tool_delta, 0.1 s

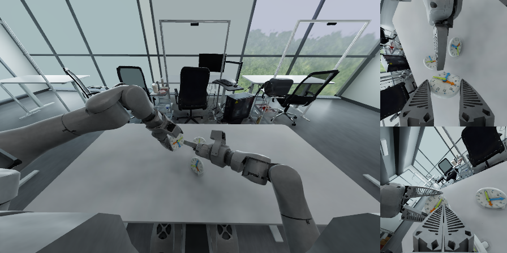R -24 414 420, -70 32 64, 64 67 37, 0. L -77 412 433, 29 88 37, -47 47 -75, 99. Base. Camera 576, 0 59 81, 100 0 0

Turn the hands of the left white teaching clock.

R498499505501499501500 L500500500500500500470 B500500500
